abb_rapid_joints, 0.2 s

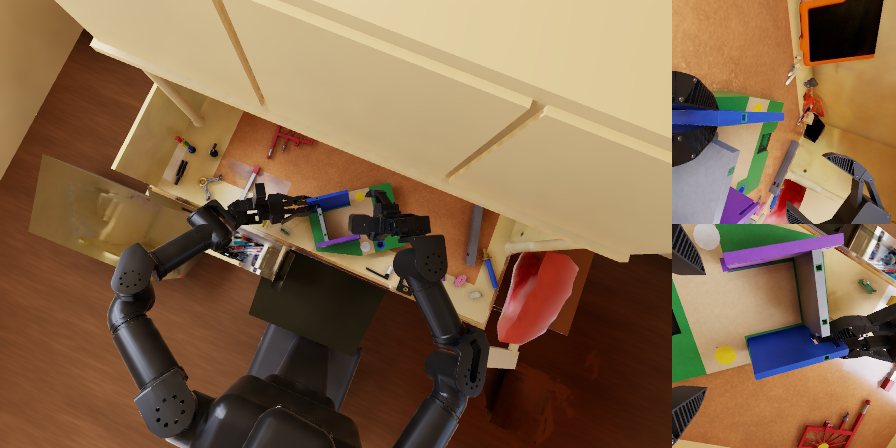R joints -78 -20 70 -73 2 22 75, 588 14 140, 12 42 -90, 89 35 28, 93. L joints -67 61 -99 -83 86 -11 -32, 557 183 66, 50 -83 -25, -77 -56 30, 12. Camera 413 46 1126, 11 4 -99, 38 -93 0
T_ROB_R: MoveAbsJ [-77.8,-19.8,69.9,-72.6,2.4,22.2,74.5], vmax, fine, tool0;
T_ROB_R: g_MoveTo 93.5;
T_ROB_L: MoveAbsJ [-67.4,60.7,-98.6,-82.6,85.9,-11.4,-32.2], vmax, fine, tool0;
T_ROB_L: g_MoveTo 12.1;

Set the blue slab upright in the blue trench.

T_ROB_R: g_MoveTo 93.7;
T_ROB_L: MoveAbsJ [-67.0,60.4,-98.6,-81.9,85.8,-12.2,-33.2], vmax, fine, tool0;
T_ROB_L: g_MoveTo 0.0;
